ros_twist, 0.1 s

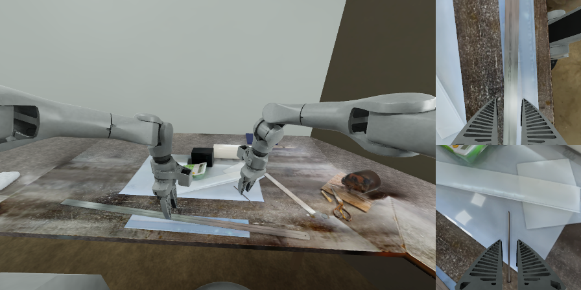R 384 -88 36, 22 14 -97, 53 -85 0, 30. L 264 214 36, 0 0 -100, -99 15 0, 48. Base. Camera -233 26 584, 89 1 -46, 1 -100 0

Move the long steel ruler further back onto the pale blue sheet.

right_twist: {linear: {x: 0.000, y: 0.000, z: 0.000}, angular: {x: 0.00, y: 0.00, z: 0.00}}
right_gripper: {position: 0.030}
left_twist: {linear: {x: 0.012, y: -0.008, z: 0.011}, angular: {x: 0.00, y: -0.03, z: -0.02}}
left_gripper: {position: 0.049}
cmd_vel: {linear: {x: 0.000, y: 0.000}, angular: {z: 0.00}}
